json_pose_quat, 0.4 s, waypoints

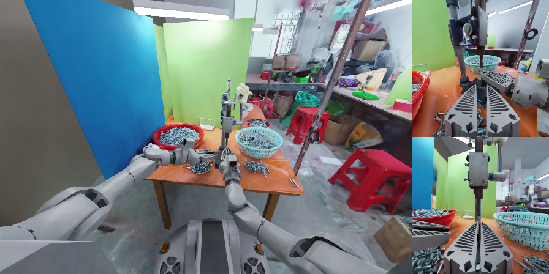R 482 -91 90, 100 0 6, 0 -100 0, 6. L 445 -10 88, 50 -81 -30, -85 -53 0, 25. Base. Camera -241 23 594, 87 1 -50, 1 -100 0
{"right": {"position": [0.482, -0.091, 0.090], "rotation": [0.001, 0.684, 0.001, 0.729], "gripper": 0.006}, "left": {"position": [0.445, -0.010, 0.088], "rotation": [0.287, 0.705, -0.391, 0.517], "gripper": 0.025}, "base": [0.000, 0.000, 0.000]}

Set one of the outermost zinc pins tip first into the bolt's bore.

{"right": {"position": [0.481, -0.090, 0.086], "rotation": [0.001, 0.666, 0.002, 0.746], "gripper": 0.001}, "left": {"position": [0.444, -0.010, 0.088], "gripper": 0.027}, "base": [0.000, 0.000, -0.001]}
